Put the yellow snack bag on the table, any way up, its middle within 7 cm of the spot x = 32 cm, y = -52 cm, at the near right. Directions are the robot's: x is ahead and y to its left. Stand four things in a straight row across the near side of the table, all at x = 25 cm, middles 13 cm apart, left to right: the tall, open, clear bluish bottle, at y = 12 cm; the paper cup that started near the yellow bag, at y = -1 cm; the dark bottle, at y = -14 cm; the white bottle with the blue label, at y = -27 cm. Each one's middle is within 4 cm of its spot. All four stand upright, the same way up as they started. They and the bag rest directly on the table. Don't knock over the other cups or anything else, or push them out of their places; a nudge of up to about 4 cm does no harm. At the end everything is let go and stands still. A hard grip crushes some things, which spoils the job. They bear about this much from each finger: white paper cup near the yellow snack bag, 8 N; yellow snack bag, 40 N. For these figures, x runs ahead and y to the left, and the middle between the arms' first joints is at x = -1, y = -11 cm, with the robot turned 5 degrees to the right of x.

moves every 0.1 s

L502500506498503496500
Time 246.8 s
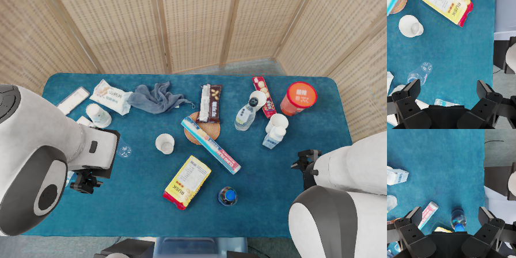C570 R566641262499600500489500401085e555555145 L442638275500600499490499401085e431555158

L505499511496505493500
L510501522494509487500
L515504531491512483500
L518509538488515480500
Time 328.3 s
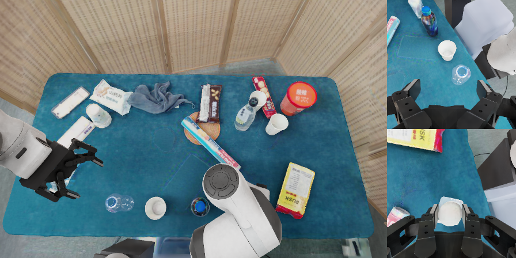C570 R538682252529595489473498404035e551547170 L433643266543587475449500414085e434550172

R498509502502501500540
R498509503502501500540
R498509503502501500540
R498509503502501500530
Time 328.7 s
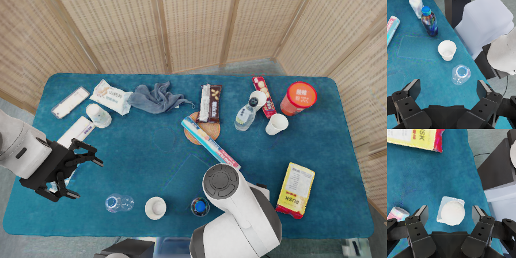C570 R538682252529595489473498404067e551547170 L433643266543587475449500414085e434550172

R498509503502501500518
R498509503502501500507
R499509502
R500508500
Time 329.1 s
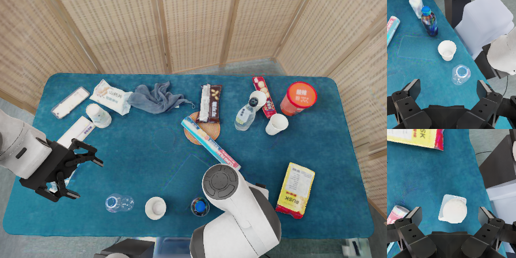C570 R538682252529595491472499404085e551547171 L433643266543587475449500414085e434550172

R500506499
R501503499
hold
hold
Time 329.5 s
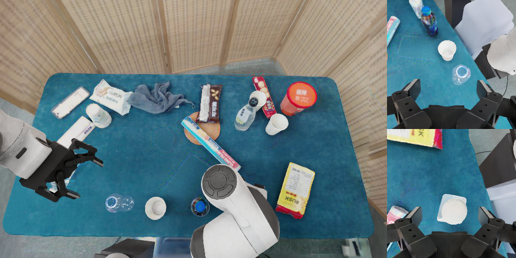C570 R537684252529595490472499404085e551547174 L433643266543587474449500414085e434550172

hold
hold
hold
hold
hold
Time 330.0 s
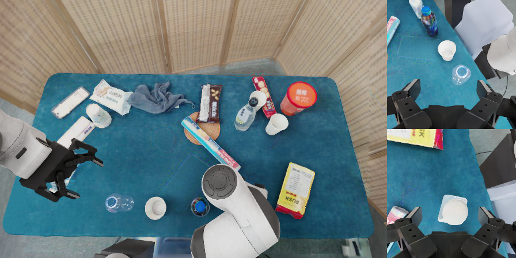C570 R538684252529595490472499404085e551547174 L433643266543587474449500414085e434550172

hold
hold
hold
hold
hold
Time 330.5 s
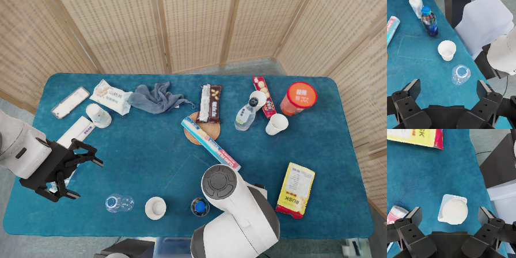C570 R538684252529595491472499404085e551547173 L433643266543587474449500414085e434550172

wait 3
R497488500
R494477501
R495463505
R497450507
R506442513
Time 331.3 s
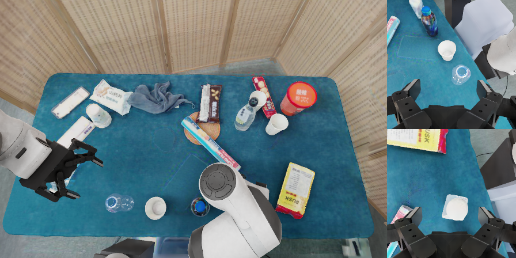C570 R538676254531595493472502404085e553548168 L433643266543587474449500414085e434550172

R514439518
R519445518498500503500
R521452516497499503500
R515468510496499502500
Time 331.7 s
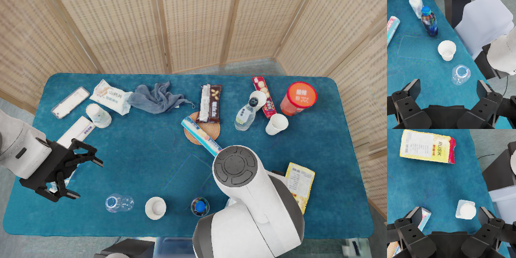C570 R543662260530595494471503404085e555549160 L433643266543587474449500414085e434550172

R510481505496499501500
R505490502496499500500
R502495500496498500500
R502495499496498500500
R502495500496498500500
R502495500496498500500
R502495500496498500500
R502495500496498500500
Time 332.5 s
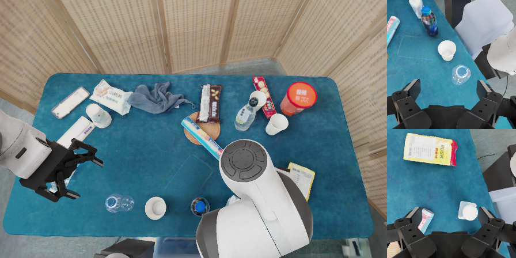C570 R544659260530595494471503404085e555549159 L433643266543587474449500414085e434550172

R502495500496498500500
R502495500497499500500
R500497501
R498499501
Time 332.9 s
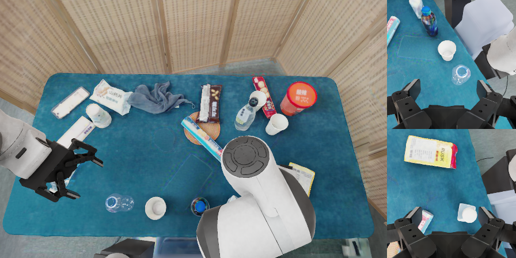C570 R545658261530595492472501404085e555549159 L433643266543587474449500414085e434550172

R497500500
R497501499
R497501499
R497501499
R497501499
R497501500
R497501500
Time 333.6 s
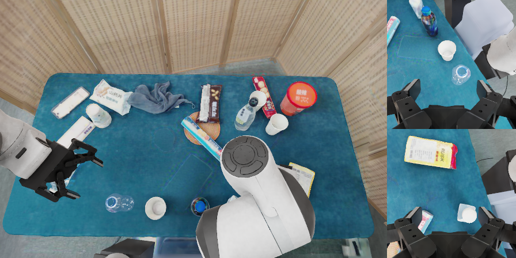C570 R545658260531595492473501404085e554550159 L433643266543587474449500414085e434550172

R497501500
R497501500
R497501500
R497501500
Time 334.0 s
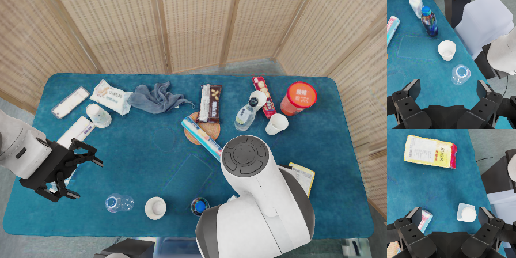C570 R545658260530595492472501404085e554550159 L433643266543587474449500414085e434550172

R498501500
hold
hold
hold
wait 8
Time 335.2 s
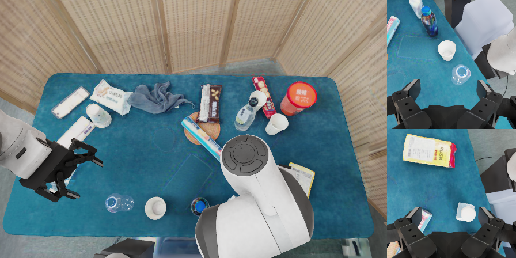C570 R544658260530595491472500404085e554549159 L433643266543587474449500414085e434550172

hold
hold
hold
hold
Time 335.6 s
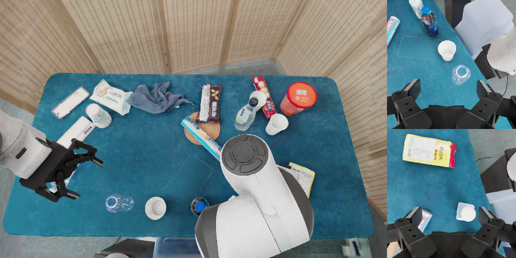C570 R544658260530595491472500404085e554549159 L433643266543587474449500414085e434550172

done
